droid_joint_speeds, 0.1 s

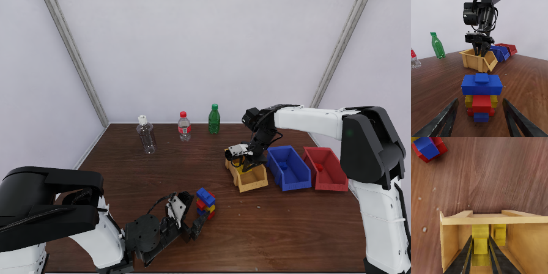R joints 28 126 103 -62 -20 -76, 363 -142 58, -9 34 -94, 96 27 0, 26. L joints -73 118 26 85 -26 -4, 196 26 72, 69 -71 -12, -72 -70 0, 72. Camera -80 6 575, 77 0 -63, 0 -100 0

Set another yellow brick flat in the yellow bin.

[-0.01, 0.04, -0.04, 0.07, 0.00, -0.01, 0.75, 0.00, 0.00, 0.00, 0.00, 0.00, 0.00, 0.22]
